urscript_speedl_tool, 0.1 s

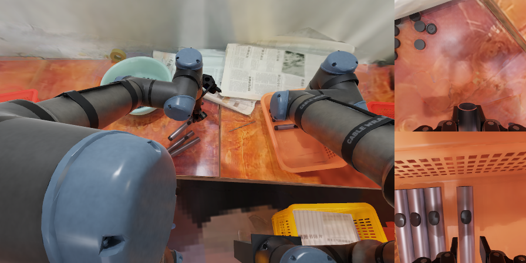R 382 691 394, 5 100 0, 5 0 -100, 29. L -29 699 421, 0 100 0, 71 0 -70, 22. Camera 750, -1 89 46, 100 2 0

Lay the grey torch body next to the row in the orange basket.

speedl(in_tool([-0.125, 0.036, -0.212, -0.03, -0.08, 0.91]), a=5) # right
rq_move(133) # right
speedl(in_tool([0.115, 0.161, -0.109, -0.38, 0.31, -1.07]), a=5) # left
rq_move(255) # left
